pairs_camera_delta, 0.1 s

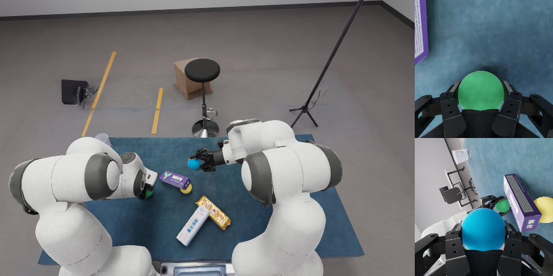R -62 122 1021, -93 25 26, 35 80 48, 48. L -317 282 1113, 3 62 79, -22 77 -60, 57. Camera 1069, -3 -62 -79

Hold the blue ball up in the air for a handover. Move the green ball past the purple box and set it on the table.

R: position x=+0 y=+0 z=+0 grip=-40 | L: position x=+2 y=+0 z=-1 grip=+28
